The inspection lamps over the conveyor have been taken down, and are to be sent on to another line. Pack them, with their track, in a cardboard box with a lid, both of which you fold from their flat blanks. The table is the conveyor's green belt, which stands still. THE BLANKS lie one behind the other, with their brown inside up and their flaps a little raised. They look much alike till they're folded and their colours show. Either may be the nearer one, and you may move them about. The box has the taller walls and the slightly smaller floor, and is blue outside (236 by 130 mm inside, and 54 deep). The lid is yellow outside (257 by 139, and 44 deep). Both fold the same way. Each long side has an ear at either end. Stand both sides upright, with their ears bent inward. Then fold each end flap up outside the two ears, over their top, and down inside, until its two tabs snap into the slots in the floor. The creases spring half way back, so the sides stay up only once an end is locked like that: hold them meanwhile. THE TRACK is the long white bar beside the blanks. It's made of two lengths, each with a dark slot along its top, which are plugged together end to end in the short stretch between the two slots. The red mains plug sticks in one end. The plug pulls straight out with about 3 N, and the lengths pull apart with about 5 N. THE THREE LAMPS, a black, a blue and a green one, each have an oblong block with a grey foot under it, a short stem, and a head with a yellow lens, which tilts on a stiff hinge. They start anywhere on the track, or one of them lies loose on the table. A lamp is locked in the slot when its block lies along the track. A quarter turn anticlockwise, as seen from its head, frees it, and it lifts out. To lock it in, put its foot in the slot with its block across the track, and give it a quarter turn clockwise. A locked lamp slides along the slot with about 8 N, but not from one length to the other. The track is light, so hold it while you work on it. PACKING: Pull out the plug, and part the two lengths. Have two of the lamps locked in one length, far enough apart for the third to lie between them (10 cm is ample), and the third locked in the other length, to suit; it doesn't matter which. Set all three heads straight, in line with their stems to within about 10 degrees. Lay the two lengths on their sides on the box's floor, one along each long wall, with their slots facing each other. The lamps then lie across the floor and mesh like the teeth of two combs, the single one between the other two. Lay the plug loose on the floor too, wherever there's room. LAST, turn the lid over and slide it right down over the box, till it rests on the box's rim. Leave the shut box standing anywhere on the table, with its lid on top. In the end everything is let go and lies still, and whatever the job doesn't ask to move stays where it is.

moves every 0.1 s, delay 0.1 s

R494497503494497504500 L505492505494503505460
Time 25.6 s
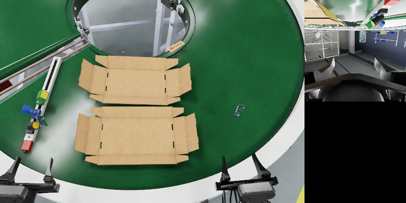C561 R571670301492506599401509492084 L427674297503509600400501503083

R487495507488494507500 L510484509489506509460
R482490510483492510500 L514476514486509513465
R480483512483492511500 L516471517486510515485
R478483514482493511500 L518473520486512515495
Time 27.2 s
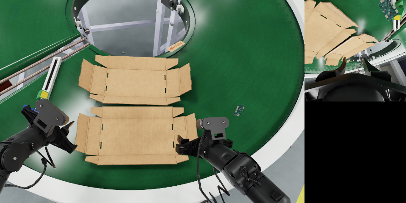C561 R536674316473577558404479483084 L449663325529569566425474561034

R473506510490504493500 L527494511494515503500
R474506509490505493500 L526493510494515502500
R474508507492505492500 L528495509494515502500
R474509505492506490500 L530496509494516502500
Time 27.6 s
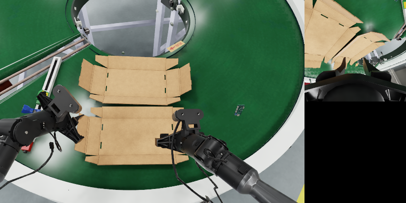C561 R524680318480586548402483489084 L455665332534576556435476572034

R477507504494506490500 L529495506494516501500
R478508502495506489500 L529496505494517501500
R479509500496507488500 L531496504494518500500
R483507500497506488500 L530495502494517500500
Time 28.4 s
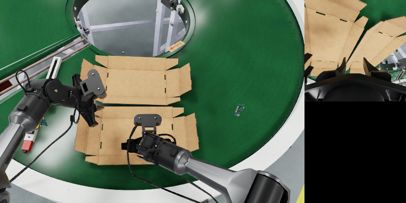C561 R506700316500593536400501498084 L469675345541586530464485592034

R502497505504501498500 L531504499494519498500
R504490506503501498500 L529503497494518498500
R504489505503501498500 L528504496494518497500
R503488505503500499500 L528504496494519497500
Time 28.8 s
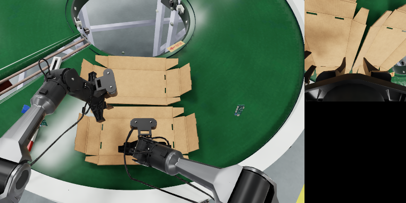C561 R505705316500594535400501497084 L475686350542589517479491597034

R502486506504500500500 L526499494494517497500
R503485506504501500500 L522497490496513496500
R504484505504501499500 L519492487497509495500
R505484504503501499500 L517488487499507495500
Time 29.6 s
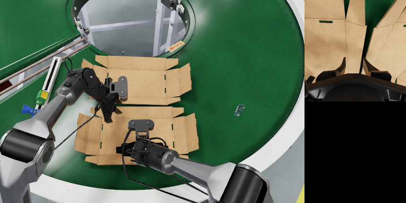C561 R502708316498594535400499496084 L481703354542591504493498600034

R506481504503501498500 L514473489501504494500
R506481504503501499500 L514473489501504494500
R506480505504501499500 L514473489500504494500
R506480504504501499500 L513472488500504494500
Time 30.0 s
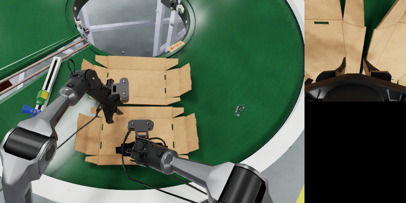C561 R502708317498594534400499496084 L482705354542591504494498600034

R507480504503501499500 L512469488500503494500
R508480504503501498500 L512465488501503494500
R508480504504501498500 L512464487500503494500
R508480504504501498500 L511464487500503494500
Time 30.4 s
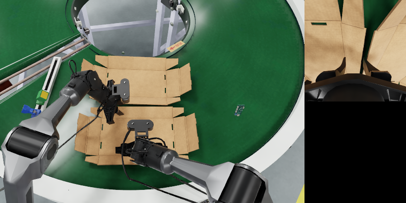C561 R502708316498594534400499496084 L482707354542591504494498600034

R508480504503501498500 L511464487500503494500
R508480504504501498500 L511464487500503494500
R508480505504501498500 L511464487500503494500
R508479505504501498500 L511465487500503494500
R508479505504501498500 L511464487500503494500
R508479504504501498500 L509467488500503495500
R508479505504501498500 L507469488500503495500
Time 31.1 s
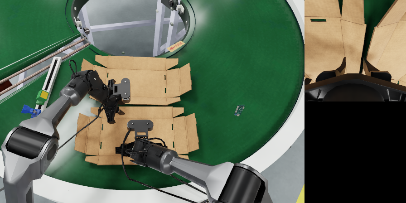C561 R502708316498594534400499496084 L483705355543590505494497600034

R508479505504501498500 L507469488500503496500
R508479505504501498500 L507470488500503496500
R508479505504501498500 L506470488500503496500
R508479505504501498500 L506470488500503496500
R508481504503501499500 L506470488500503496500
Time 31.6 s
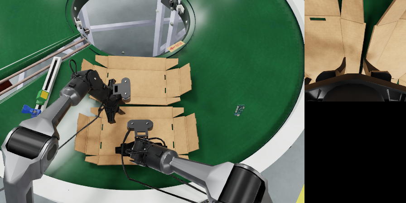C561 R501707317497593536400499496084 L483705355543590505494497600034

R507485502 L506470488500503496500
R505491501 L506470488500503496500
R505495501 L505475490500502496500
R504495501 L504484493
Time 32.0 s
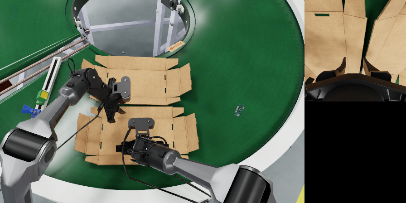C561 R502705317498593537400499496084 L484699353546589505495497600034

R504495501 L502493496
R504495501 L501498497
R504495501 L501499497
R504495501 L501499497
R504495501 L501499498
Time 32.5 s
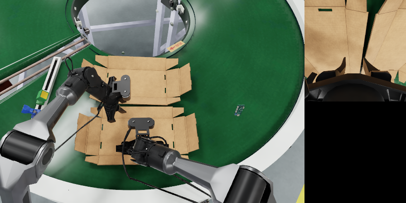C561 R502704317498593537400499496084 L485698353546588505496497600034

R503497502 L500499498
R503498502 L500499498
R502499501 L500499498
L500499498
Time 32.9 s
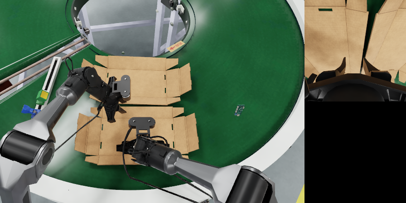C561 R503704317498593537400499497084 L485698352547588505496497600034

L500499498
L500499498
hold
hold
R504505502500501498500
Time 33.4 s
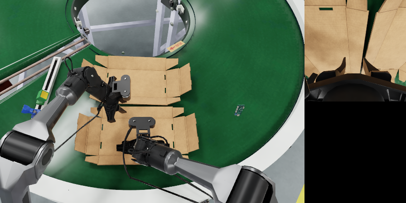C561 R503703317498593537400499497084 L485697352547588505496497600034

R507510502500502497500
R506515501500502498500
R505521500
R504523493
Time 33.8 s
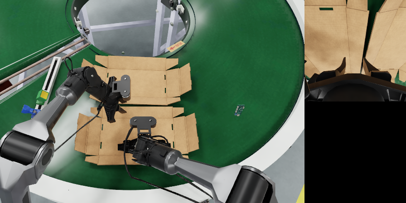C561 R505705318501592538400501498084 L485697352547588505496497600034

R501521488
R500516484499500499500
R499512481
R498508479
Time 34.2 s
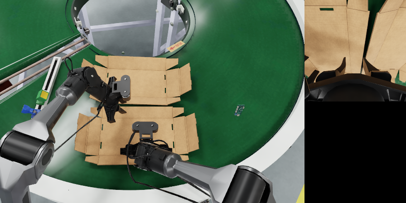C561 R506709315502593538400503499084 L485698352547588504496497600034

R498506478
R499504479
R499504479
R502497493499494500500
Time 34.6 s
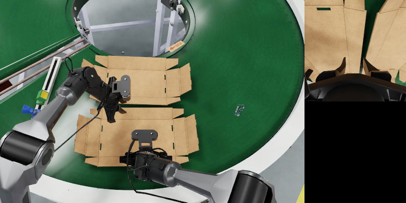C561 R506709309502592538400502499084 L485698352547588504496497600034

R505489508499487500500
R511491520499482500500
R514496525499480501500
R514503524499481501500
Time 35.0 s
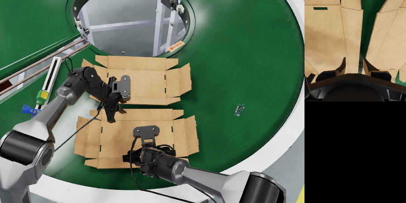C561 R509705314496592538401503483084 L485698352547588504496497600034

R512505520499483501500
R508505516499486502500
R502504509499491503500
R500504508499493503500
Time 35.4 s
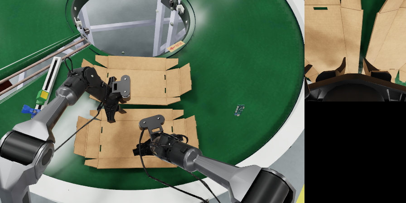C561 R515706321491593535406503467084 L485698352547588504496497600034

R500504507499494503500
R500504508500494503500
R499504507500494503500
R499504507500495504500
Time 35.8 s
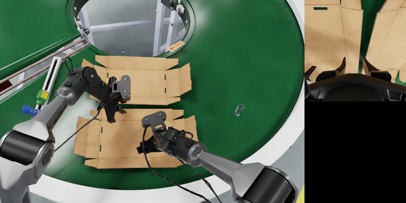C561 R516706323489593535408504461084 L485698352547588504496497600034

R499504507499495504500
R499504507499496504500
R497503505500497504500
R494503504500499504500
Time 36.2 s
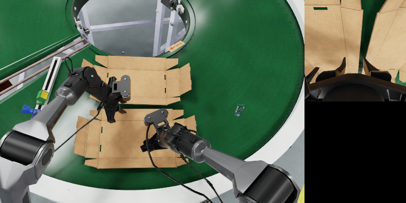C561 R519706325487594533411503455084 L485698352547588504496497600034

R492503502500500504500
R492503502500501504500
R492503502500501504500
R492503502500501504500
R492503502500501504500
R493503502500501504500
R493503502500501504500
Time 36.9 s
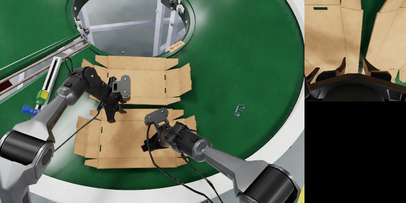C561 R518706325486593533411502455084 L485698352547588504496497600034

R494503502500501503500
R495503501
R495503501
R495503502
R495503501
R495503501
R495503501
R495503501
R495503501
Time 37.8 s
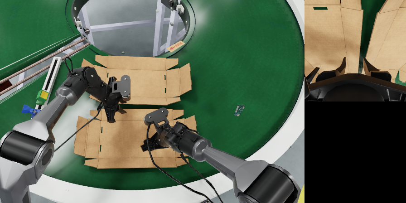C561 R518706326485593533411501455084 L485698352547588504496497600034

R495503501
R497503501
R498502500
hold
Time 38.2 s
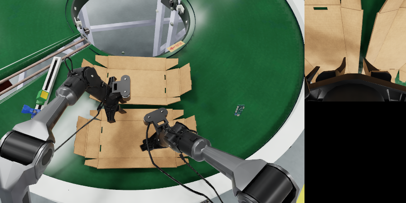C561 R517707326484593533410501455084 L485698352547588504496497600034

hold
R498502506 L504505499500501501508
R497503511501500501500 L507510499501502501508
R497508510 L509516498501501501512
R498511507 L509521498500501501508
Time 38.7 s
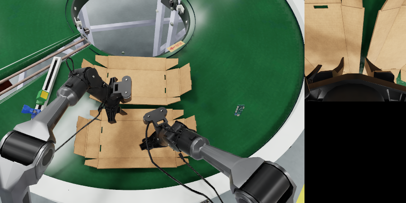C561 R516709327484593533410500456084 L487699351546588503498497600045

R502514500499500499500 L506524501
R507516495497500497500 L504524503
R511518491495500496500 L502524503
R512519489494501495500 L501524503
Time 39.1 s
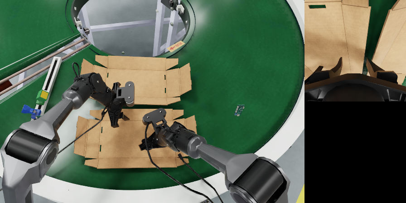C561 R516712327484593532410500456084 L488706350546589503498498600049

R515524486493501493500 L501517503
R519529483491502492500 L501510502
R518527485492502493500 L502503496500500500489
R517525487492503494500 L503500491499501500489
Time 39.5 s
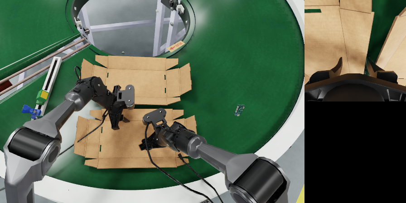C561 R516712327484593532410500456084 L488709350546589504497497600041

R516525487492503494500 L502500486498502500485
R516525488493503495500 L500502480496503501490
R516524489493504495500 L500508473494504502493
R516524489493504495500 L499516467492505503500
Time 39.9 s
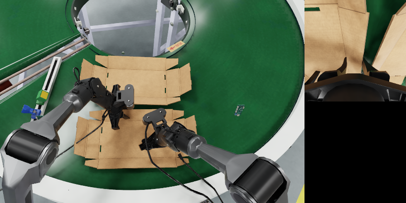C561 R516712328484593532410500456084 L488707350547588506496495600029

R515523490493504495500 L500519464491505504500
R514524489493504495500 L500521462491506504500
R514524489493503495500 L502519467492506503500
R514523489493503495500 L502518470492506503500
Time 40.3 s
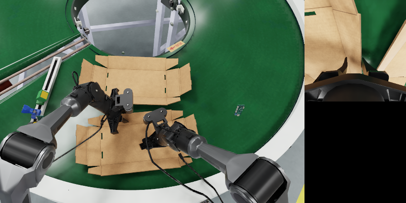C561 R517712328484593533410500457083 L487708346546588506496496600028

R514524487493502495500 L503514480493505503487
R514525486492501494500 L504511487495504502487
R514525486492501494500 L504511486494504502493
R514525485492501494500 L503513490495505502488
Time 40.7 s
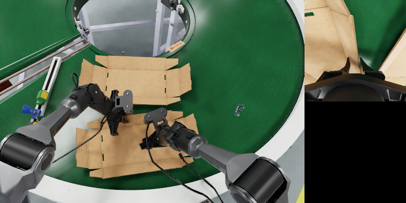C561 R517712328484593533410500457083 L487708345547588506495496600019

R514526484492501494500 L504512493496504502489
R514526484492500493500 L503512497498504502493
R515526483491500493500 L501515501499503503500
R515527482491500493500 L502514504501503503492
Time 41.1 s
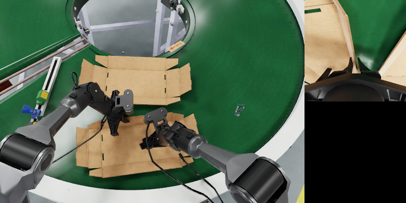C561 R517712328484593533410500457083 L488706344548588503496499600009

R515528481491499492500 L502513507502502502492
R515528480491499492500 L500514508503502502500
R515527480491500492500 L500514507503503503500
R515527480491500492500 L500514507503503503500
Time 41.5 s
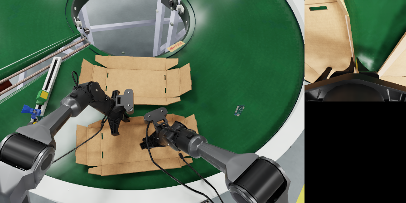C561 R517712328484593533410500457083 L488706344548588502495500600004

R515528480491500492500 L500514507503503503497
R515527480491499492500 L500514507503503503497
R515527480491499492500 L500514507503503503497
R515528480491499492500 L500514506503503503497
R515527480491500492500 L500514506503503503497
R515527480491500492500 L500514506503503503497
R510514485494499495500 L499515502502504503497
R505501490498498498500 L498515499500506503497
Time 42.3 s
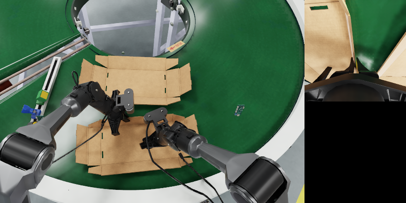C561 R517712328484593533410500457083 L488706344548588502495501600004

R501489495501497500500 L497516495499507504497
R500486496501498501500 L496516494499507504497
R497474500501498501487 L496516495499506504500
R496462503501498501487 L496516496499505504500
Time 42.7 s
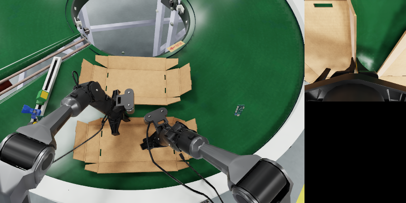C561 R517709328483593533410500456077 L489706344548588502496500600003

R496460505501498500494 L496516496499505504500
R496464512 L496516496499505504498
R496469518500498500500 L496516496499505504498
R496480526 L499510498500504502498
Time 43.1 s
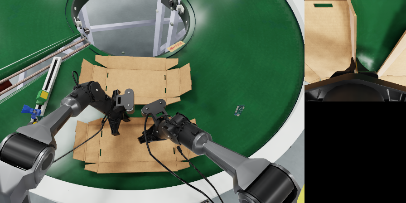C561 R514697332481592534411499454071 L489706344548588502496500600003

R495492530500497500500 L501504501501504501498
R495501531 L495503502503503501498
R494503532500497500500 L490501504505502501498
R496500521 L479502505507501501498
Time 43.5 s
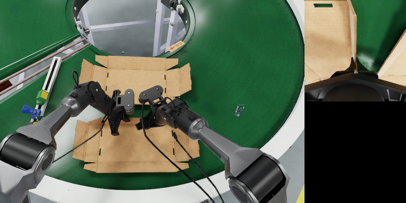C561 R511697343481592534413499451071 L488706343548588501499499600003

R498497510 L469504506508500501498
R500496501 L463504508509499502498
R501496499 L464504509509499502498
R501496499 L472504508508499502498
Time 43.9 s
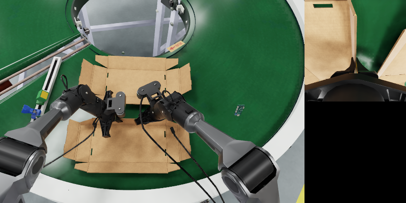C561 R511698345480592533413500450071 L478706343548587509498491600003

R501496499499500500500 L477506506506499502498
R502497499 L480507505505500502498
R502497499 L481507504504500502498
R501496499 L483508504503500503498
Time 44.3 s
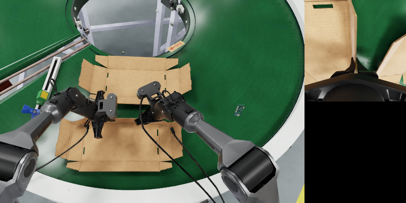C561 R511699345481593533414500450071 L474706344548587513498486599003

R501496499 L487510502501500503498
R501496498 L489512500500500503498
R501497498499501500500 L490515499499501504498
R502497498 L490517498499501504498
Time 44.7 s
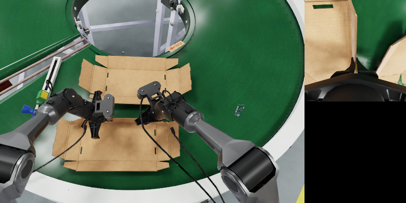C561 R511699345481593533414500450071 L473706344548587514498485599003

R502497498 L490518497498501504498
R501496499 L490517497498501504498
R501496499 L490517498498501504498
R501496499 L490517498498501504498
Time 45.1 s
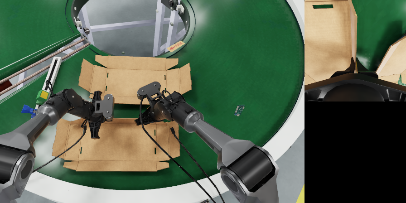C561 R511700345481593532413500450071 L472706343548587514498485599003

R501495499 L490517498498501504498
R501494499 L490517498498501504498
R501495499 L490517498498501504498
R501495500 L491516498498501504498
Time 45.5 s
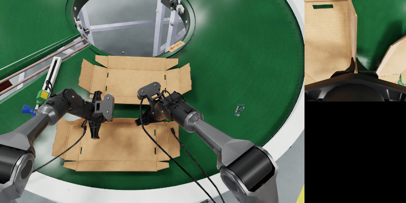C561 R512700345482593531413500450071 L472706343548587514498485599003

R500495500 L490516498498501504498
R500494500 L490516498498501504498
R500494500 L491516498498501504498
R500495500 L490516498498501504498
R500494500 L490516498498501504498
R500494500 L491516498498501504498
R500494500 L491516498498501504498
R500494500 L490516498498501504498
R500494500 L490516498498501504498
R500495500 L491516498498501504498
R500495500 L491516498498501504498
R499497500 L491516498498501504498
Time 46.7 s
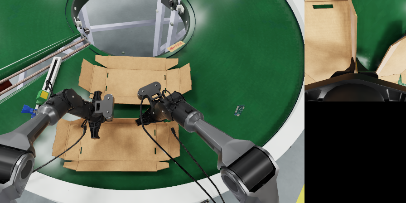C561 R512699345481593531413500450071 L472706343548587514498485599003

R500498500 L491516498498501504498
R500498500 L490516498498501504498
R500498500 L490516498498501504498
R500498500 L491516498498501504498
R500498500 L491516498498501504498
L491516498498501504498
L490516498498501504498
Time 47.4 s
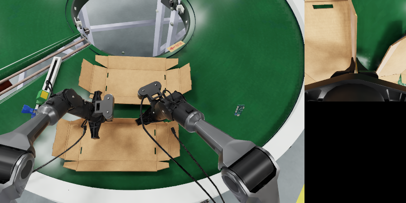C561 R512699345481593532413499450071 L472706343548587514498485599003

L490516498498501504498
L491516498498501504498
L491516498498501504498
L496509496498501502498
L501503495498502499498
L502499498499501499498
L502495501500499498498
L499498502498495499498
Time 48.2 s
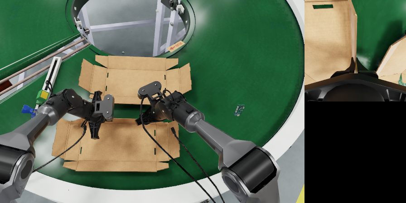C561 R512698345481593532413499450071 L473706343548587514499484599003

L496500501496492499498
L496501501496492499498
L495503500496495500498
L496506498497497501498
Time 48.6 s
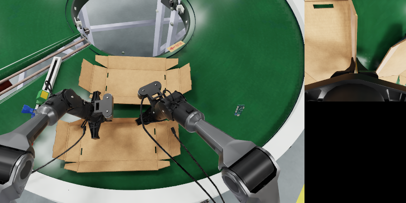C561 R512698345481593532413499450071 L472706343548587515494487599003

L496508497497498501498
L495510496496499502498
L496510496496499502498
L496510496496499502498
